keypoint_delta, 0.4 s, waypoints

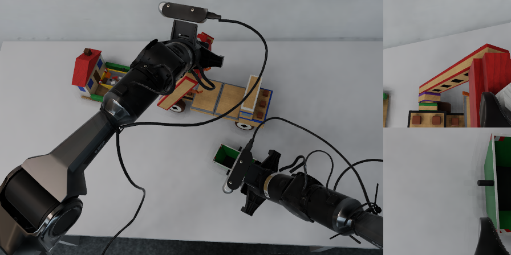R 81 775 225, -34 85 40, 47 -22 86, 24. L -25 592 452, 22 71 67, 95 0 -30, 21. Camera 849, -5 91 41, 100 6 0

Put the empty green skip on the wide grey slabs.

R485539519503498507498499499 L500500500480500506520500494
